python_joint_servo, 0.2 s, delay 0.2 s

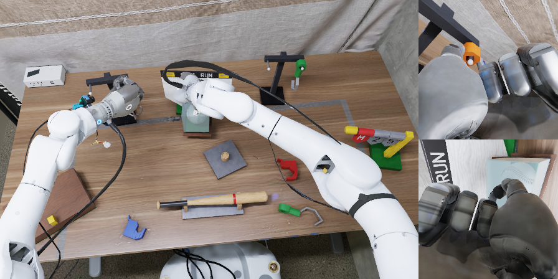R joints 13 -15 -74 -67 -55 8 47, 709 35 181, 35 -45 -82, -80 -59 -2, 17, tips -46 -147 237, -45 -173 238, -21 -138 141, 0 -139 138, 20 -145 131. L joints 6 54 53 -79 129 -15 31, 764 249 229, 97 13 -21, 14 -99 0, 28, tips -51 143 235, -51 181 236, -21 140 139, 0 142 135, 20 148 127. Camera 115 69 1030, 47 -6 -88, -13 -99 0
right.servo_j([0.229, -0.256, -1.285, -1.175, -0.965, 0.143, 0.829])
right.gripper.move(0.017)
right.move_thumb(-0.046, -0.147, 0.237)
right.move_index(-0.045, -0.173, 0.238)
right.move_middle(-0.021, -0.138, 0.141)
right.move_ring(0.000, -0.139, 0.138)
right.move_little(0.020, -0.145, 0.131)
left.servo_j([0.113, 0.934, 0.920, -1.377, 2.247, -0.254, 0.539])
left.gripper.move(0.028)
left.move_thumb(-0.051, 0.143, 0.235)
left.move_index(-0.051, 0.181, 0.236)
left.move_middle(-0.021, 0.140, 0.139)
left.move_ring(0.000, 0.142, 0.135)
left.move_little(0.020, 0.148, 0.127)

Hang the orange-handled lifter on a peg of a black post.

right.servo_j([0.225, -0.252, -1.287, -1.164, -0.966, 0.138, 0.824])
right.gripper.move(0.000)
right.move_index(-0.045, -0.172, 0.237)
left.gripper.move(0.000)
